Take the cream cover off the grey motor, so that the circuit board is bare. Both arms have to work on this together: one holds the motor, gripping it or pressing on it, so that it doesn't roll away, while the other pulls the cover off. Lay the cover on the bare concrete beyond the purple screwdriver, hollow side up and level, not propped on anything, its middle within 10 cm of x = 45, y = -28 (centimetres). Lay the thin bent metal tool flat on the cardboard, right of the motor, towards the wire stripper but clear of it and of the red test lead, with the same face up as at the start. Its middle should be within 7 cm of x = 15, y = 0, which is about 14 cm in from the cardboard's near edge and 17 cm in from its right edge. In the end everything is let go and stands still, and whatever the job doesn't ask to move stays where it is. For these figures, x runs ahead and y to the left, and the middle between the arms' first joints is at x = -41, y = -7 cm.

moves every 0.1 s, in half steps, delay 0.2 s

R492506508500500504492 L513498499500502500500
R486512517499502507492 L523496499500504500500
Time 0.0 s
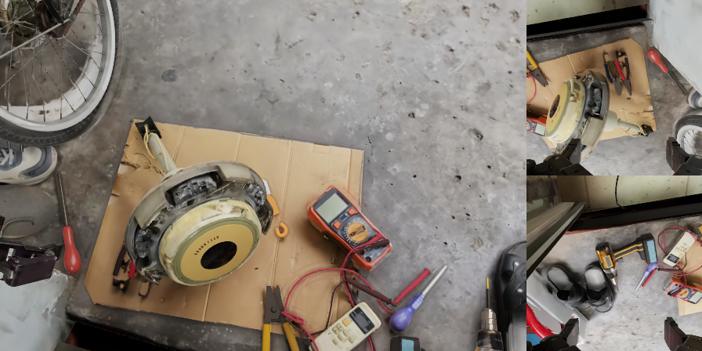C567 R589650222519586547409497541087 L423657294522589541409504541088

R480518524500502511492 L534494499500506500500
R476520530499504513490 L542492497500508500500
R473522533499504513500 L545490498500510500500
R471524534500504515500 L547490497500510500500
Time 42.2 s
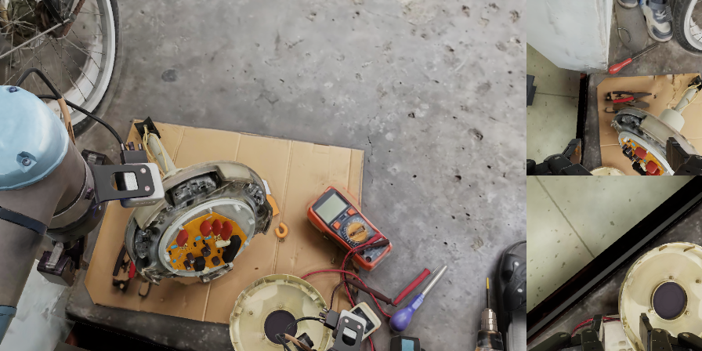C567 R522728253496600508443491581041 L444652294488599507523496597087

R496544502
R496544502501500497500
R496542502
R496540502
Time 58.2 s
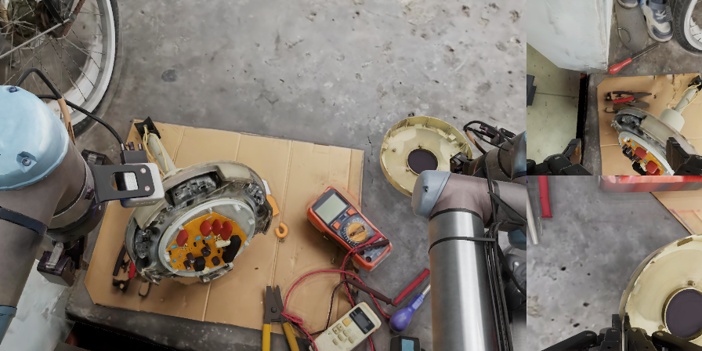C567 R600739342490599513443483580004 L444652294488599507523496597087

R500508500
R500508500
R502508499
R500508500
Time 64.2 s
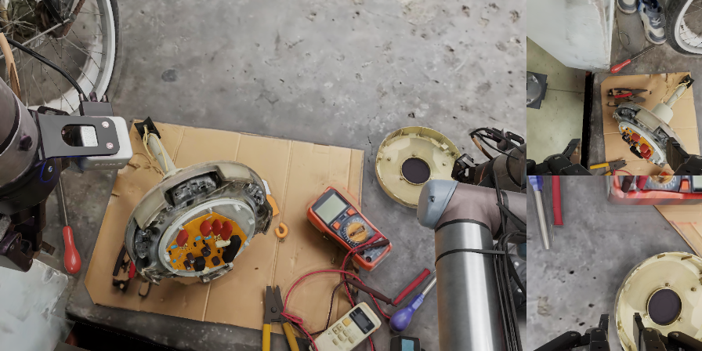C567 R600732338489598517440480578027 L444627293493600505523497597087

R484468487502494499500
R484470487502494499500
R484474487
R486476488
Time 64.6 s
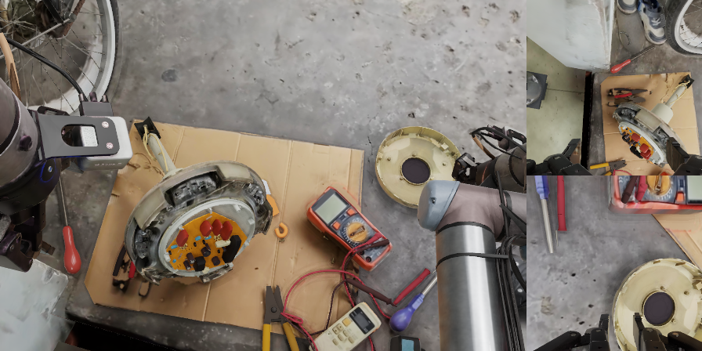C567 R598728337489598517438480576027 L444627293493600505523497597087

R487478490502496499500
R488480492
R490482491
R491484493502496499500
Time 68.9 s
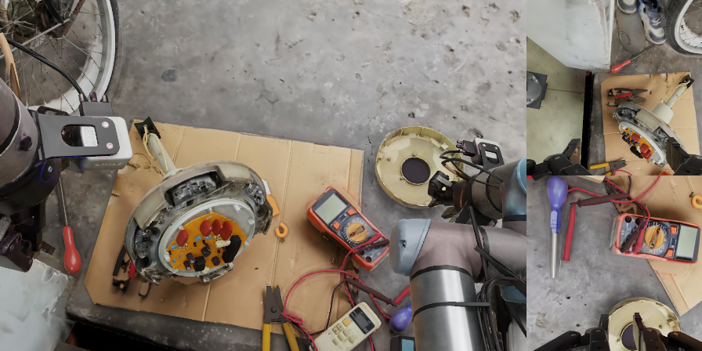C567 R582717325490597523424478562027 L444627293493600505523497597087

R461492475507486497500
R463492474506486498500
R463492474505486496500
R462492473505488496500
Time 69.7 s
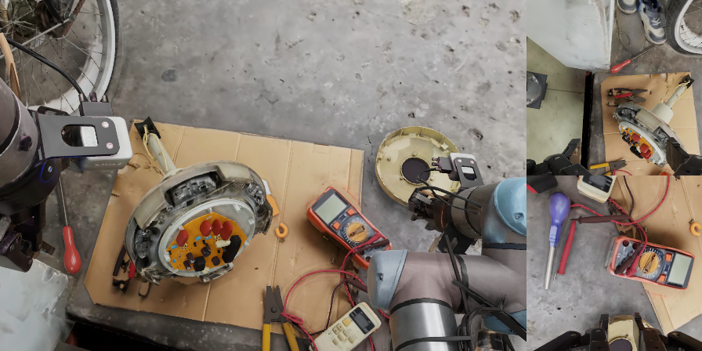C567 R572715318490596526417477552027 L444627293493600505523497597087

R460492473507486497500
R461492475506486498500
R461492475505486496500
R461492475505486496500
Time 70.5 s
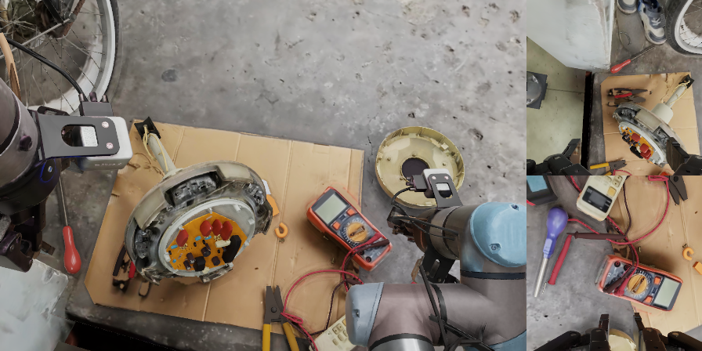C567 R563713312489595529411477540027 L444627293493600505523497597087

R460492473507486497500
R461492475505486496500
R461492475505486496500
R461492475505486496500
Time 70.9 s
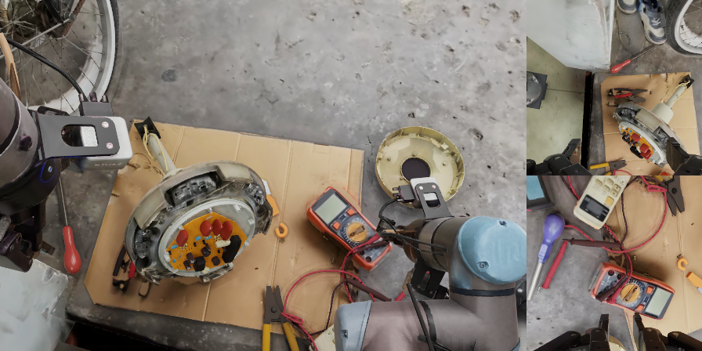C567 R558712309489594531409477535027 L444627293493600505523497597087

R460492473505486496500
R460492473507486497500
R460492473507486497500
R460492473507488497500
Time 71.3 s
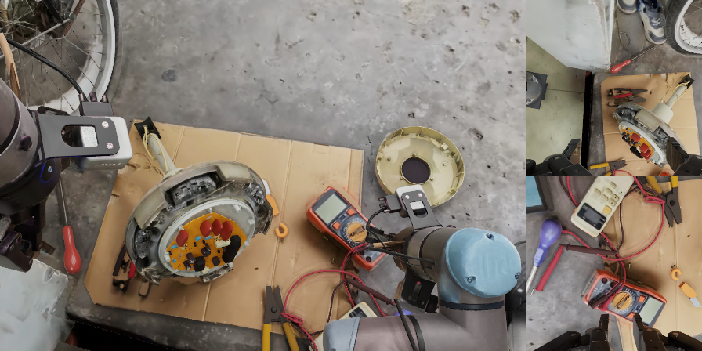C567 R553711305488594532407478529027 L444627293493600505523497597087

R460492473507488497500
R463492474505488496500
R463492474505486496500
R461492475505486496500
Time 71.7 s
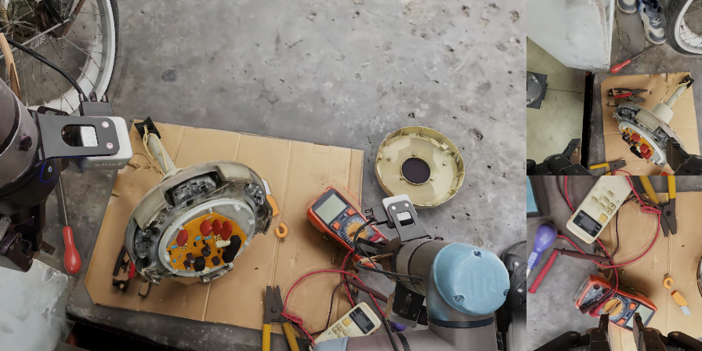C567 R548710302488593534405479523027 L444627293493600505523497597087

R461492475506486498500
R460492473507486497500
R460492473507486497500
R460492473507486497500
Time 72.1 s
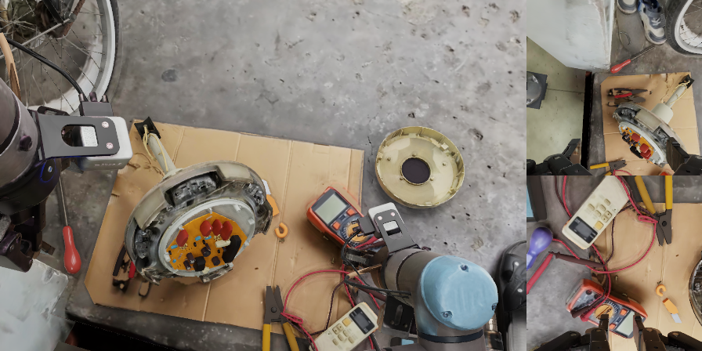C567 R543709299487593536404480517027 L444627293493600505523497597087

R460492473505488496500
R461492475505488496500
R461492475505488496495
R461492475505486496495
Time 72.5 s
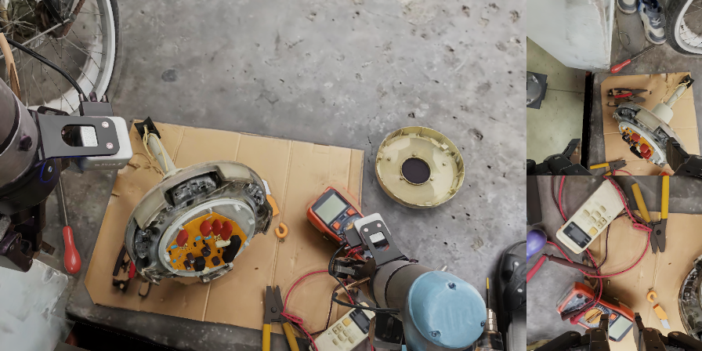C567 R539708296486592537403480512027 L444627293493600505523497597087

R460492473507486497495
R460492473507486497490
R460492473507486497500
R460492473507486497500
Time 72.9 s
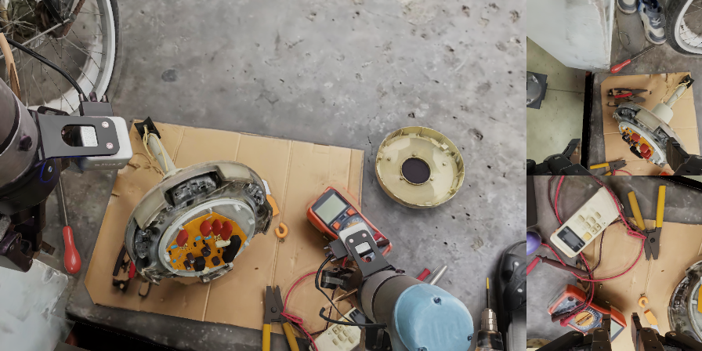C567 R534707292485591538402482505023 L444627293493600505523497597087

R460492473505486496500
R461492475505488496504
R459492476505488496500
R459492476506488498500
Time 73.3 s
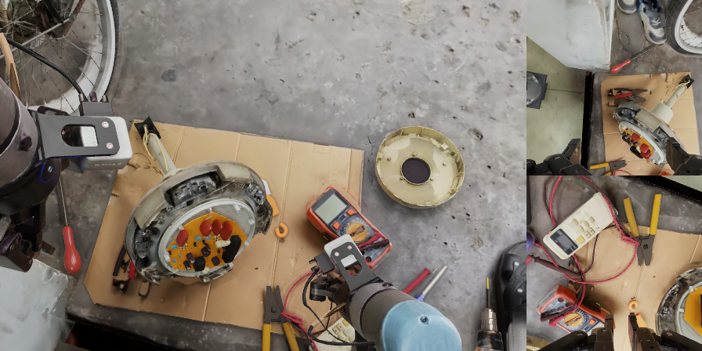C567 R529706289484590540401483499018 L444627293493600505523497597087

R458492477507486497500
R458492477507486497500
R458494479507486497500
R458494479505486496500
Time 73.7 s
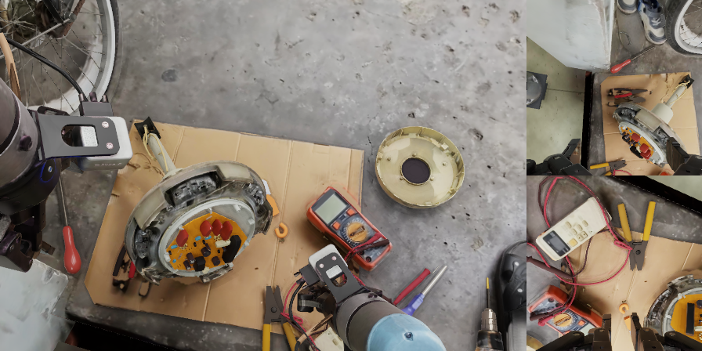C567 R524705286483590541401485493022 L444627293493600505523497597087

R458492479505486496500
R461494480505488496500
R461494484506488498500
R460494487506488498500
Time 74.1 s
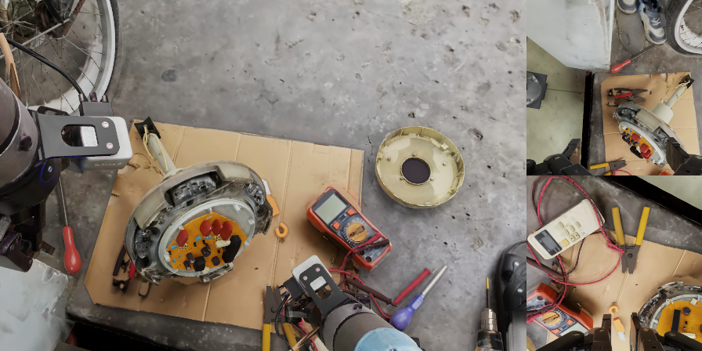C567 R519704283482589542402486487022 L444627293493600505523497597087

R456494488506488498500
R454494489506488498500
R452492490506488498500
R453492492507488495500
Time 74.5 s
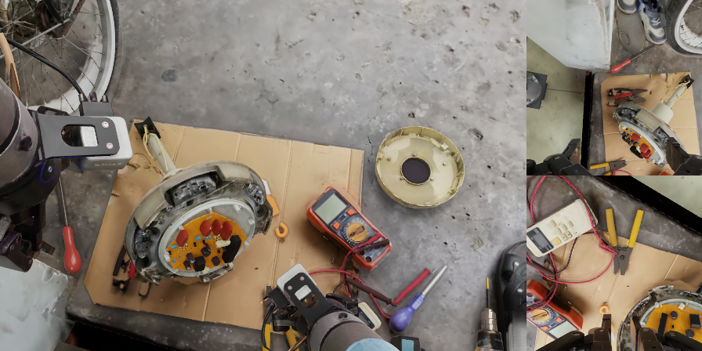C567 R514704281481588543402488482022 L444627293493600505523497597087

R453492492507486495500
R463494494505490496500
R462496499506490498500
R461496501504490498500
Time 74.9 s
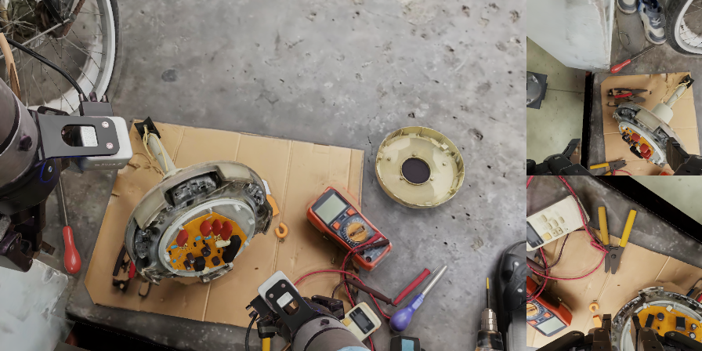C567 R508703280480588544403490476022 L444627293493600505523497597087

R458496505506490498500
R455496506506490498500
R451496508506490498500
R449496509506490498500
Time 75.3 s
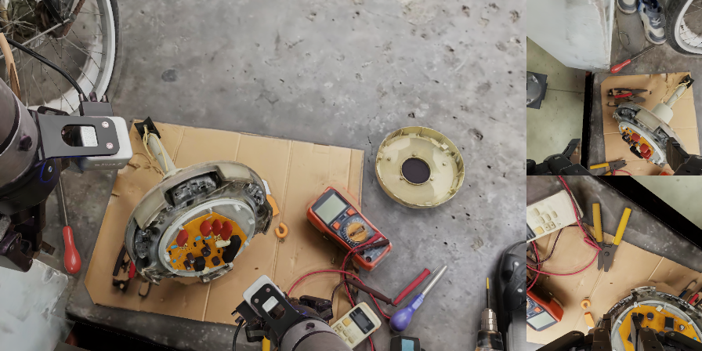C567 R503702279479587545404491472022 L444627293493600505523497597087

R449496509506488498500
R460496508504490498500
R461496510503492497500
R460496513503492497500
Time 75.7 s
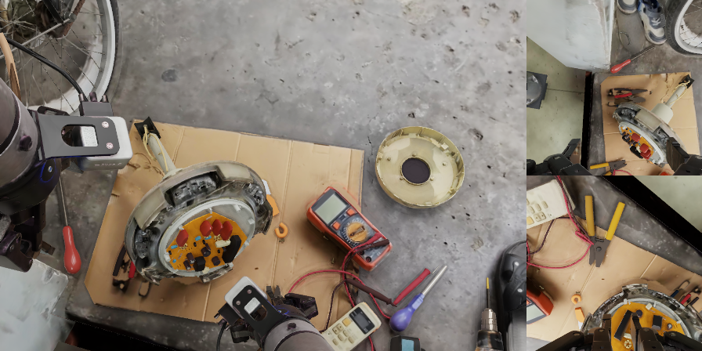C567 R497702280478586545406493468022 L444627293493600505523497597087

R457496516503492497500
R455498517504492498500
R454498520504490498500
R454498520504490498500
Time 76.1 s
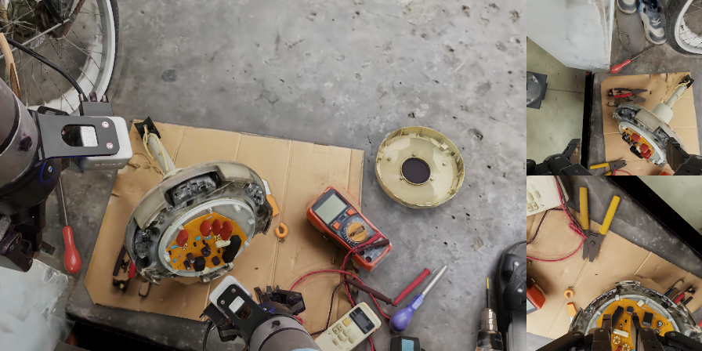C567 R493701281477586546407494464022 L444627293493600505523497597087

R452496520506490498500
R454496520506492498500
R454496520506492498500
R454496520504492498500
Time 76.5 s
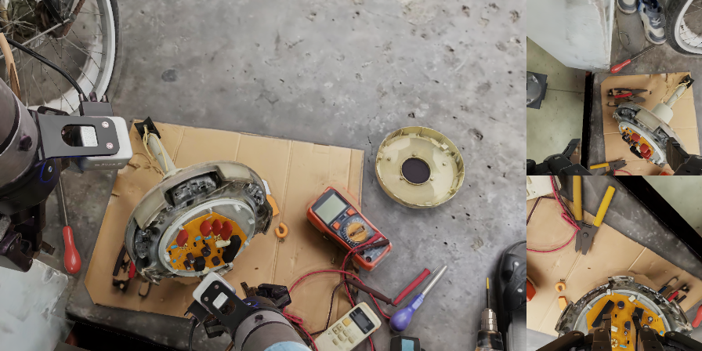C567 R487701283476585546408495460022 L444627293493600505523497597087

R454496520504492498500
R452498520504492498500
R453498522504492498500
R453498522504492498500
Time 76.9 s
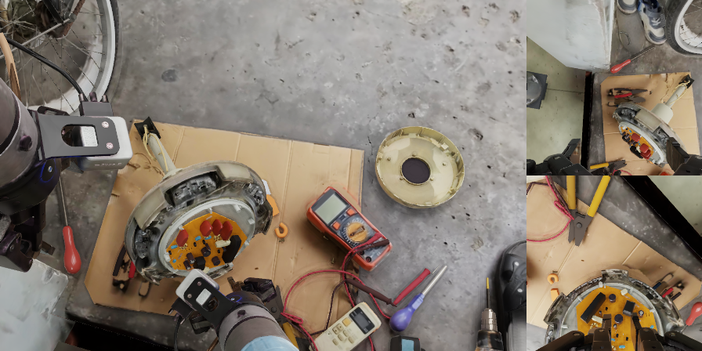C567 R482701285475585547410497458022 L444627293493600505523497597087

R453496522506492498500
R452496520506494498500
R452496520506494499500
R452496520504496500500
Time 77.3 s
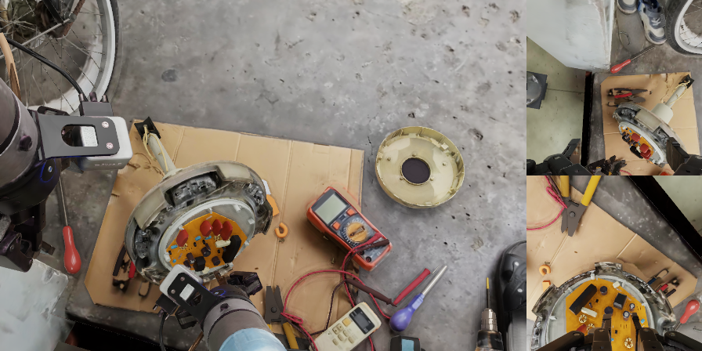C567 R476700287474584547411498454022 L444627293493600505523497597087

R452496520504496500500
R452496520
R452496520505498502500
R451496519
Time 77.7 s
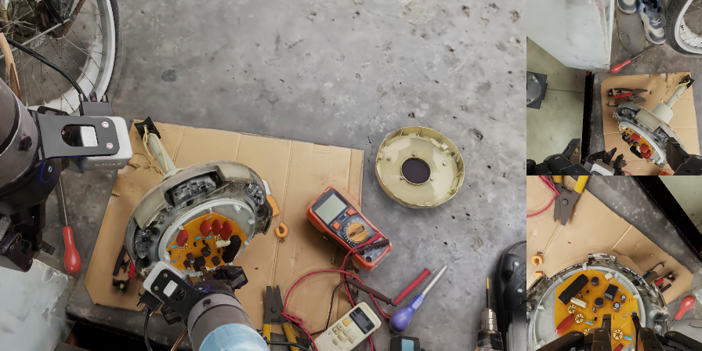C567 R471700289473583548412499452022 L444627293493600505523497597087

R451496519505498502500
R451496519505498502500
R451494519505498502500
R451494519505498502500
